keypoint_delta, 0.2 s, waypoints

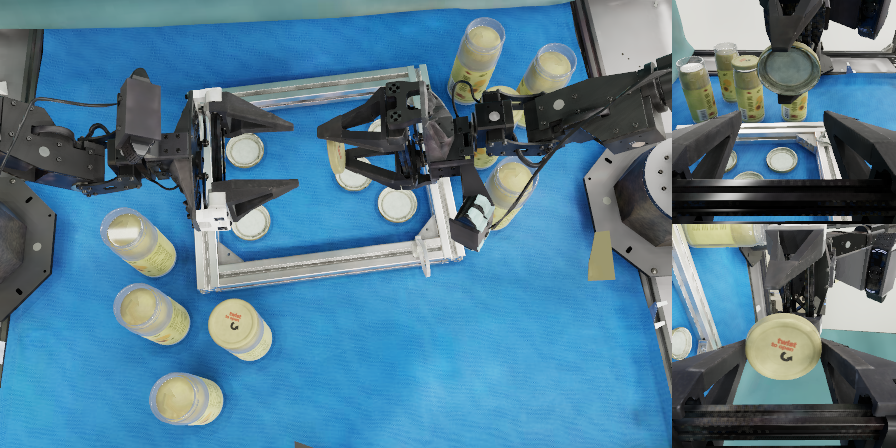R -4 561 276, -98 20 -2, -20 -98 3, 53. L -67 576 276, 99 7 10, 10 0 -100, 62. Camera 784, -1 95 32, 100 1 0

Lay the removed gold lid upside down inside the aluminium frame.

R496504491490471495504494493 L490495486500494492502494501
